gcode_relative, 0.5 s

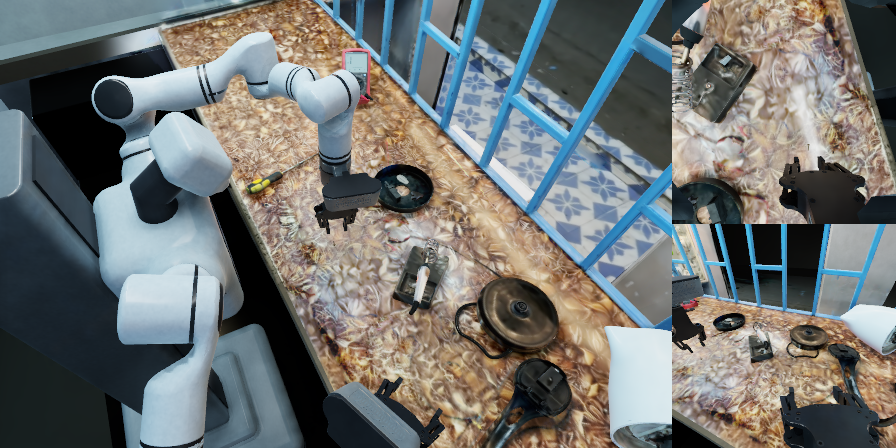R 238 -418 138, 74 30 -60, 39 -92 2, 62. L 306 -25 46, 1 -1 -100, -96 27 -1, 34. Camera 72 -502 754, 27 54 -80, 90 -44 0

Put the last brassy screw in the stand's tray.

T2 G91 G1 X-4.0 Y-1.5 Z-1.0 A0.2 B0.2 C-1.5 S32.5
